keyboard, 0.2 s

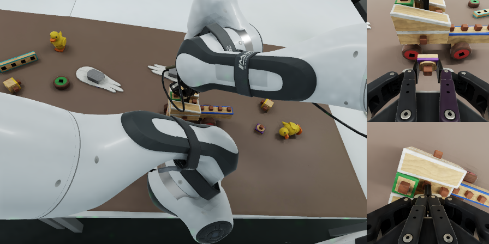R 108 584 453, 0 100 0, 91 0 42, 0. L 119 630 346, -4 53 85, 100 0 4, 31. Camera 714, 14 84 53, 99 -16 0

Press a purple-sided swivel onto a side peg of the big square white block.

L> a4 r3 i1 q1 x31
